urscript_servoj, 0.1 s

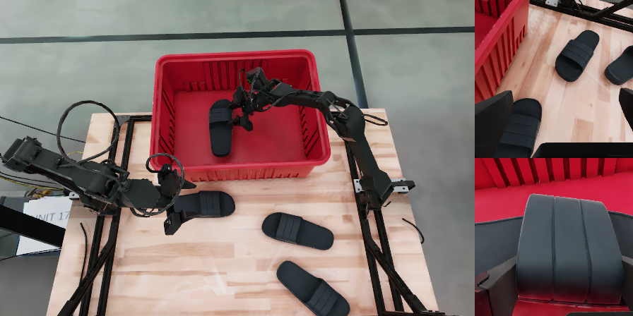R joints -43 135 100 -12 -40 -29, 321 33 87, -10 82 -56, 99 7 -8, 62. L joints -21 66 62 -34 -24 -29, -63 117 278, 11 -81 -58, -96 -24 16, 80. Camera -299 1 1033, 43 0 -90, -2 -100 -1
servoj([-0.7553, 2.3482, 1.7374, -0.2021, -0.7014, -0.5126]) # right
rq_move(57) # right
servoj([-0.3660, 1.1576, 1.0827, -0.5964, -0.4110, -0.5032]) # left
rq_move(1) # left

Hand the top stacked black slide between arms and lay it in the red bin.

servoj([-0.7536, 2.3640, 1.7192, -0.1718, -0.6983, -0.5124]) # right
rq_move(184) # right
rq_move(0) # left
